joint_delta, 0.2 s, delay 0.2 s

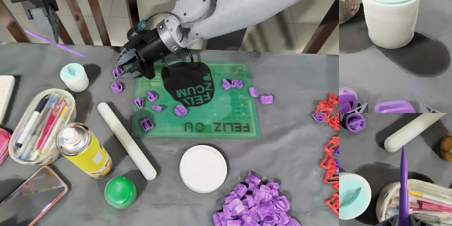R joints -25 31 -4 -122 0 -8 30, 274 -418 171, 50 16 -85, 85 6 52, 6. L joints 24 -103 41 -78 -88 -6 24, 240 -318 16, 20 -79 -57, -97 -25 1, 36. Camera 624 -191 536, -45 0 -89, 0 100 0

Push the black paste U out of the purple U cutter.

R524525507472639610528494 L480515474460502523514501
